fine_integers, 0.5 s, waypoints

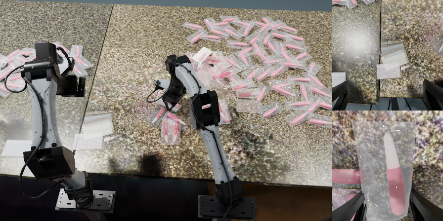R 451 -41 18, -10 15 -98, 86 -48 -16, 56. L 278 312 305, 46 1 -89, 2 -100 0, 98. Camera -357 -56 1102, 58 3 -81, 5 -100 0
45131,-4135,1830,-25600,-14867,250,5582,27798,31235,30470,-30449,-359,-7339,9820

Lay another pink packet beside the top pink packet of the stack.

44723,-5130,7199,-25567,-14993,-862,4875,27797,31233,30472,-30446,-353,-7363,9820
